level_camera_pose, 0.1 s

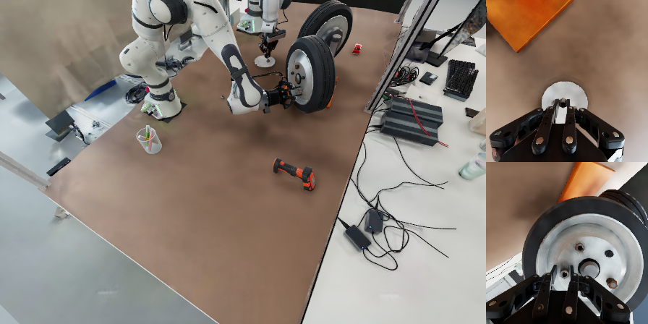R 257 700 886, 95 2 32, -24 -62 74, 34. L 142 791 1368, 0 100 0, -87 0 -49, 21. Camera 863, -2 83 56, 100 2 0
R564675472595502532476438574034 L535698592500600500413500451021

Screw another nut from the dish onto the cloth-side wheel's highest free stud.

R563673471595500530476439576034 L535698592500600500413500451000
